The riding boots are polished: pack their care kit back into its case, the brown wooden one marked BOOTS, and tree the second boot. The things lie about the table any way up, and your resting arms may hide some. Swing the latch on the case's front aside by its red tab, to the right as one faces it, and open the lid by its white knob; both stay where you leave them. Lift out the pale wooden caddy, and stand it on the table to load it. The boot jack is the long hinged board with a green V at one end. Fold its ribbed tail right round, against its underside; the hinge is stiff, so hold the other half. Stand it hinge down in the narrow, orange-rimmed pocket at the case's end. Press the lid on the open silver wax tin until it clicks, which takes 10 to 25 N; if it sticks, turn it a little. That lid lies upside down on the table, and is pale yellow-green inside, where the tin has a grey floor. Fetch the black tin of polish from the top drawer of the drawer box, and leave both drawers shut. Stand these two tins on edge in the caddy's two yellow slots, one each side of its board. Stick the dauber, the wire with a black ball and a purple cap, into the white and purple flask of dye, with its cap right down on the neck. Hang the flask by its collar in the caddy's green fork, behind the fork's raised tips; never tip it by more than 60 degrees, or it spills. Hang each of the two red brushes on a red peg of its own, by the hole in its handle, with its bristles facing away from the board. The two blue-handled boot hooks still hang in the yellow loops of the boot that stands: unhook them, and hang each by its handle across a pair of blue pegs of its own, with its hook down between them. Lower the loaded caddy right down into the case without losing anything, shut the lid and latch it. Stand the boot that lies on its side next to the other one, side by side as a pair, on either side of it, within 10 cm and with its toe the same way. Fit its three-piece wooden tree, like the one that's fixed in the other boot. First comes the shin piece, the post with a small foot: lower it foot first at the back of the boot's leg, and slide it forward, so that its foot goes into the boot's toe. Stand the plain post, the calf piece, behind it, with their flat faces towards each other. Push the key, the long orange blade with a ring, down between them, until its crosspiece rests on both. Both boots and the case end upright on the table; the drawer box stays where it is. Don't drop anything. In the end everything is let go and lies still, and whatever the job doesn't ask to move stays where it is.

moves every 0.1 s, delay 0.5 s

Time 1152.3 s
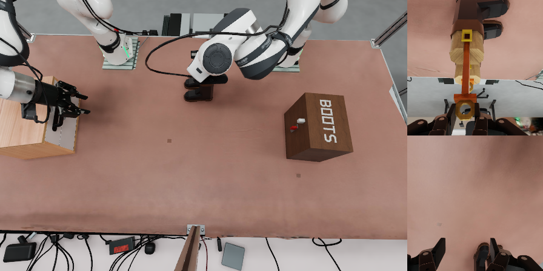C571 R381666339544588518469496595065e361566439 L502649391496570571400499495028e596581414

L499521502
L499520502
L499519502
L499516502
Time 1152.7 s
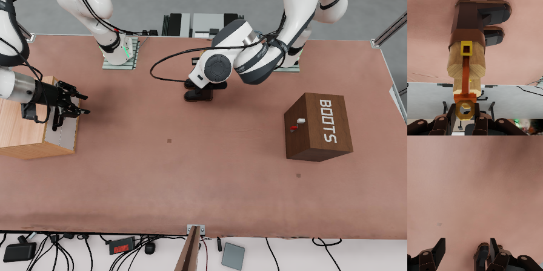C571 R381666339544588518469496595065e361566439 L502659391495570571400498494028e596582413

L499514502
L499514502
L499514502501499499490
L499515502
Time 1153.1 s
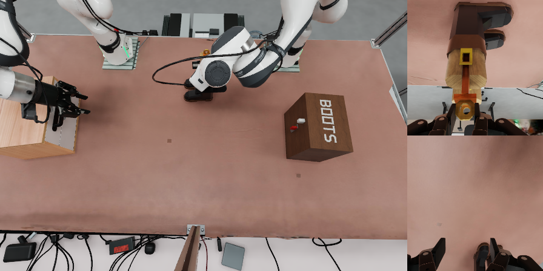C571 R381666339544588518469496595065e361566439 L502664391494570571400498494028e596582413

L499513502
L499509503
L499506503
L499505503
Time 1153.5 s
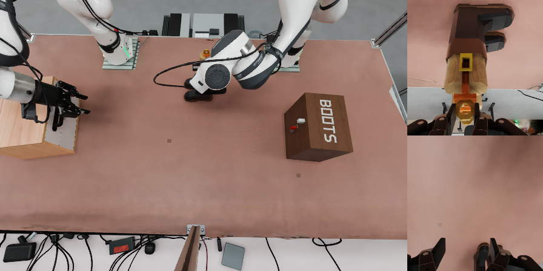C571 R381666339544588518469496595065e361566439 L502667391494570571400498494028e595583412

L499504503
L499504503
L499504503
L499504503
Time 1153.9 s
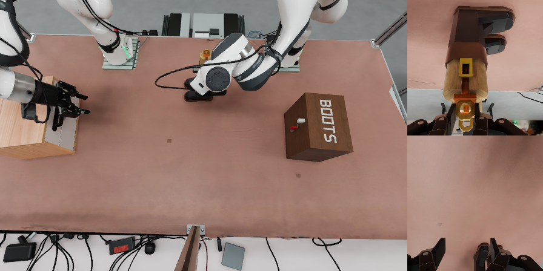C571 R381666339544588518469496595065e361566439 L502669391494570571400498493028e595583412

L499504503
L499504502
L499504502
L499504502
L499504502
L499504502
L499504502501500499516
L499504502501500499516
L499504502501500499516
L499503502501500499509
L498499500
L498495498
L498493497
